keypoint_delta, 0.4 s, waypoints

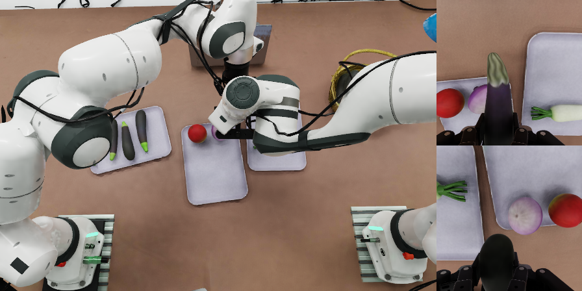R 52 866 408, 0 95 30, -100 0 -1, 40. L 50 861 455, 0 95 -30, 100 1 2, 37. Camera 1025, 0 95 32, 100 0 0

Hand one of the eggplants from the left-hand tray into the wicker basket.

R497494502460500500539500500 L500500500463499499537500500
